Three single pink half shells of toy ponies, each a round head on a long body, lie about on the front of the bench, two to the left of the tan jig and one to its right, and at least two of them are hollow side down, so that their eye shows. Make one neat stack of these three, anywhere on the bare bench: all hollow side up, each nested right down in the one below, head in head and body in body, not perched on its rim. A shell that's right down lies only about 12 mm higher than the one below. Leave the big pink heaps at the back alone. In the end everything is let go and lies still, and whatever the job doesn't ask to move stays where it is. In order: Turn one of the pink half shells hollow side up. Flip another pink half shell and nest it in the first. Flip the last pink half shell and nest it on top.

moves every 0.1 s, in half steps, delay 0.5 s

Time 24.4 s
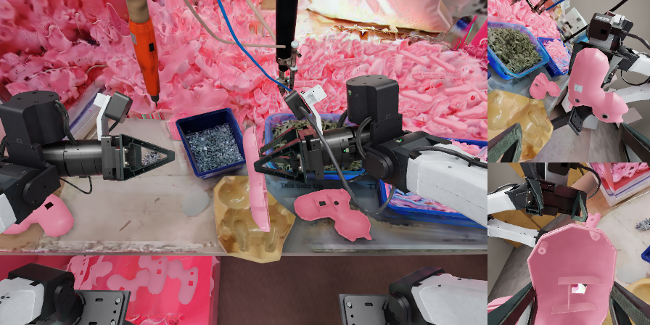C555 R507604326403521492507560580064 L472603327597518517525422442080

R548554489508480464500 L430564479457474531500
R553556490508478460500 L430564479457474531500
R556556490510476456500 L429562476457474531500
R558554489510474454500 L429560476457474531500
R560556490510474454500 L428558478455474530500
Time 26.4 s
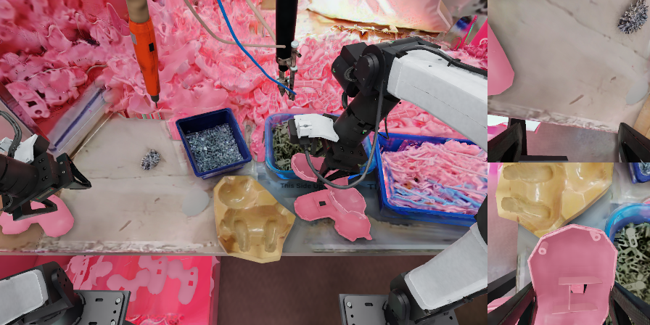C555 R537628336467594490492508599064 L415635324527594522584466542080

R533524484497492479500 L473518486482482509500
R530524481496492481500 L474520485482482509500
R527524478494492481500 L476520486483484508500
R526520479495494482500 L479518485483484508500
R526520479495494482500 L480518484484484506500
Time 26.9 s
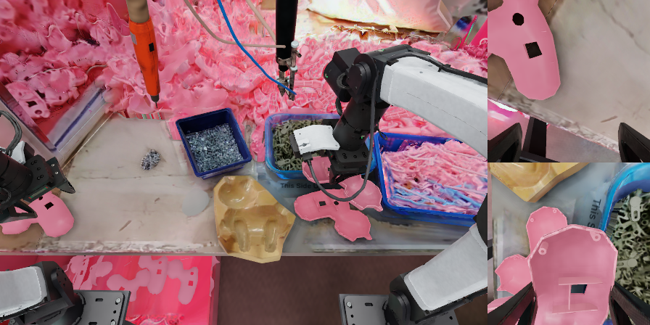C555 R544634339488599498483500599064 L404640324510599511580485558080

R526520479494494484500 L480518484484484506500
R525518478493496485500 L484516484485486504500
R520514477493496488500 L490514483486488503500
R517514475491498492500 L496510485489490502500
R514512473490498493500 L497510486490492500500
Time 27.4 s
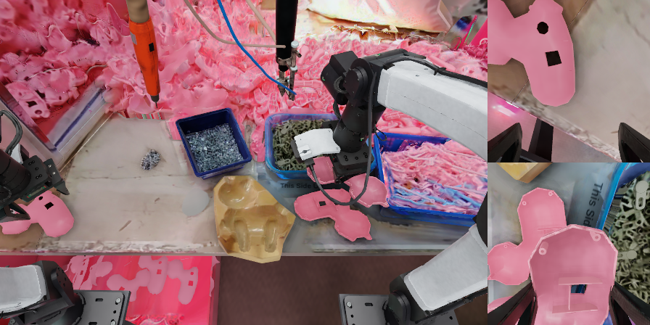C555 R547636341496600502479497598064 L400642324504600506578493563080

R514512473490498493500 L499510484491492499500
R515512471490500493500 L500510486489492498500
R512510475490500493500 L502510487491494499500
R508504481492500497500 L502508487492496497500
R503502488 L502504489
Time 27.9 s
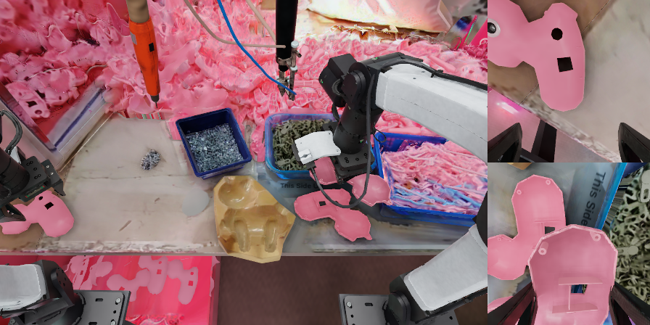C555 R549637341500600504476496597064 L398643324500600504575497566080

R503500492 L504502491
R502500494 L503502492
L503502495
hold
hold
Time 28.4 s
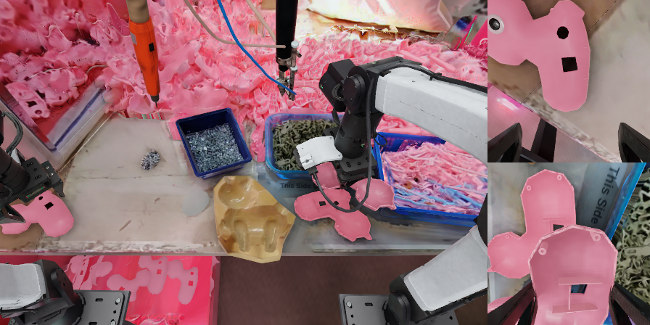C555 R550638339502600501476500597064 L397644323500600501573499568080

hold
R488510489 L501532496
R474518478 L500562493500498500500
R470520477500500500500 L498570492
R460522477 L495562504
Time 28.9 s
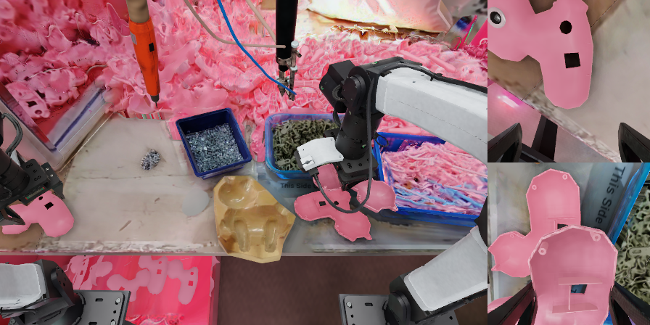C555 R550638338503600500476501597064 L397644322501600500573500568080

R455526477504506501500 L490550518509500504500
R465520484506506502500 L491534520509500504500
R479520498506508502500 L491530516508500503500
R491520513508510503500 L491526516508500503500
R494524515506508502500 L495526511505500503500
R494526515506506502500 L497524508
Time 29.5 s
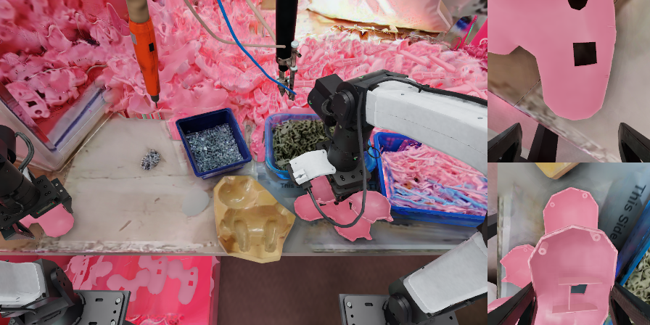C555 R546642332504600497473504596064 L399654319503600496572501569080

R494526515504506501500 L496516509
R495526514504504501500 L497510508
R497528512 L497506508
R498530511 L499506504
R496528509 L501506503
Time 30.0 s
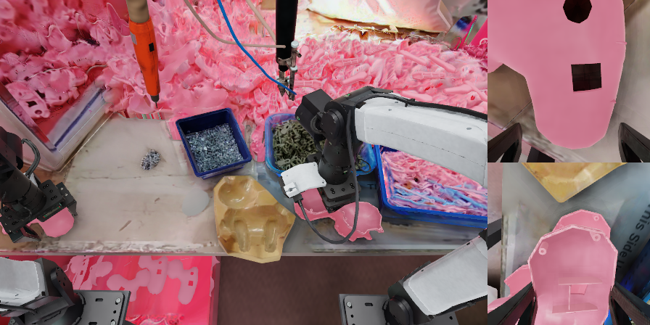C555 R543646329504600498473503596064 L398660320502600498572500569080

R497528512 L501506503
R497528512 L499504502
R498528511
R496526509
R496526509
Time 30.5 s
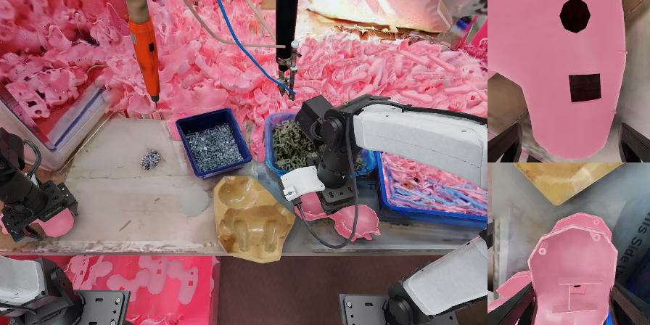C555 R543649329503600500473501596064 L397661321501600499572500569080

R498524511
R499522509
R499518509 L501500498500500500495
R499516509 L501500498500500500495
R500514507 L501500498500500500490
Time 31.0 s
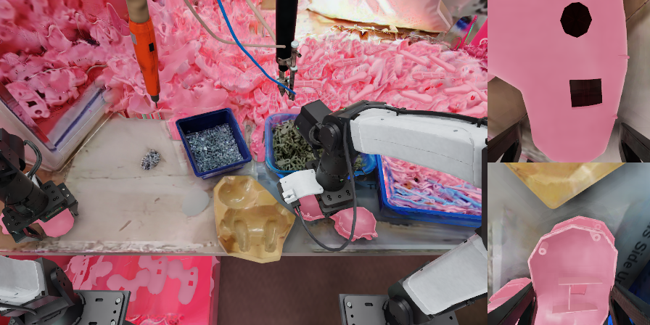C555 R543652329503600500473501596064 L397662321501600500572500570080

R498514506 L500498500501500498490
R499514504 L499498502501500498490
R499512504 L499498502503502499490
R501506503 L502498501501502498490
L502498501500502500490
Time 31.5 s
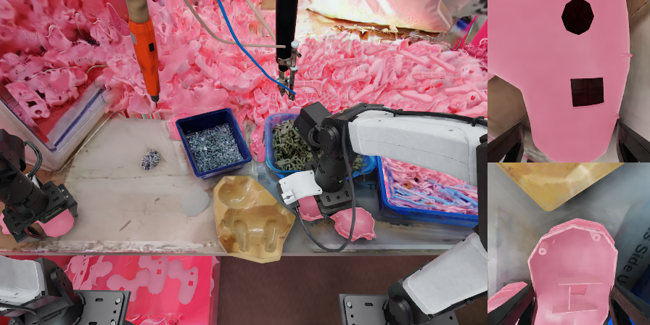C555 R543653330503600501473500596064 L397662321501600499572500570073

L502498501500502500490
L502498501500502500495
L500498500500500500495
L500498500500500500495
L500498500500500500505
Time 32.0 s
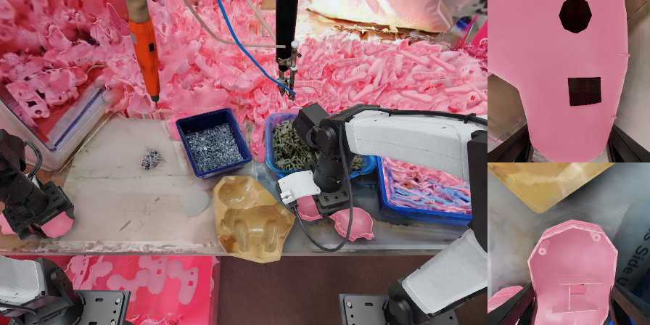C555 R543655330503600500475500597064 L397662321501600499572500570061

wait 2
R500502500500500500515
R500502500500500500515
R500500500500500500510
R499496502
R499494502
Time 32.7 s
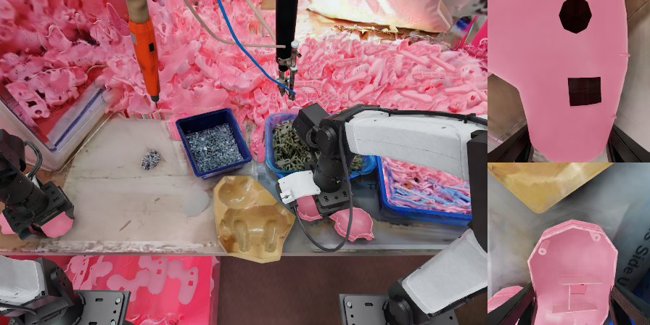C555 R543655330504600500475501597064 L397662321501600499572500570061

R499494502
R501448503 L504452501501500498500
R499402502 L507406500502500497500
R488382499508494513500 L538388502507504483500
R480384494516488523500 L571398495509508470500
R480420476512482528500 L599434476502512455500
R474446475510478531500 L610454471499514448500
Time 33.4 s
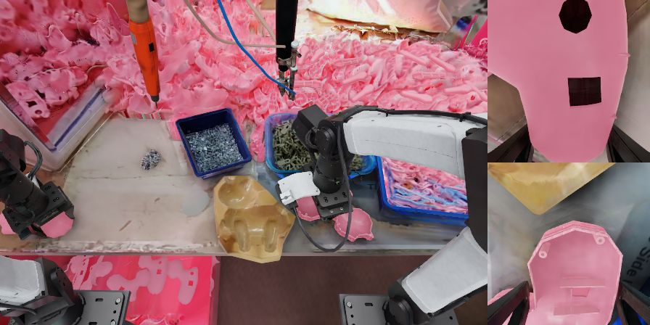C555 R543656330504600499475502597077 L397662320501600499572500569061

R471466482510478528500 L591464480501510457500
R470472484511478530500 L589460490507510458500
R466470489515478535500 L589456498509510458500
R466468493516480533500 L579460501510508461500
R463464497520478535500 L584458502511508459500
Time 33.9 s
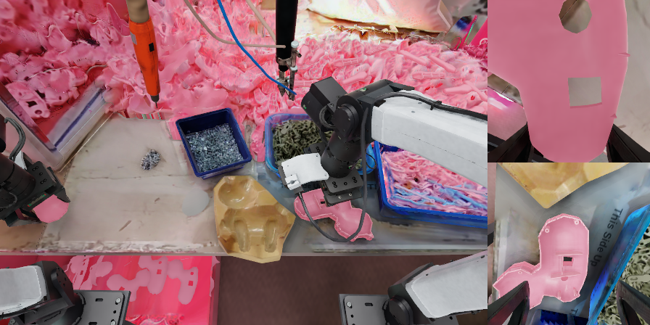C555 R540638331495599509472490596077 L405644321511599505574488566061

R461462497520476538500 L588454499510508456500
R463468497518478534500 L582456500510506461500
R461464497520478535500 L585454500509506458500
R458460498521476536500 L587452501510504456500
R462462498520478535500 L579456501509504458500
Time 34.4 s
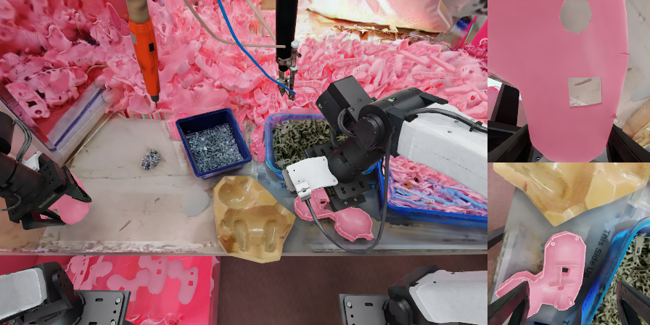C555 R537633327478597513465479591077 L421637318534594506574470560061

R460458499523478537500 L584454502508504457500
R458456498523476540500 L588454499507504454500
R461458497521478536500 L580458499505504457500
R460454499523478537500 L582456500507504454500
R458452498525476539500 L585454503506504453500
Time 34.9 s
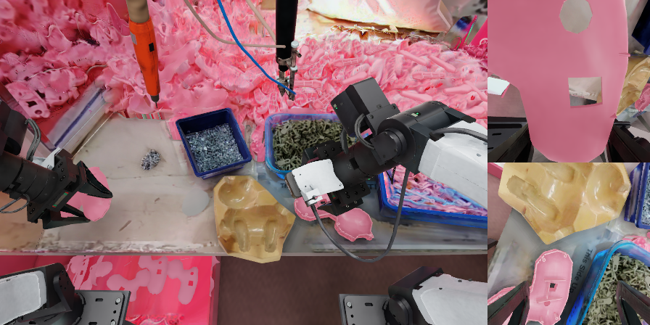C555 R532629325460590519460465585077 L435630317553584508569451553061

R461456497524478536500 L580460504506504456500
R459450496525476539500 L581454505507504454500
R457446495528476541500 L585450507508504452500
R463450497526478537500 L574454509507504458500
R462444496528476541500 L571452512508504457500
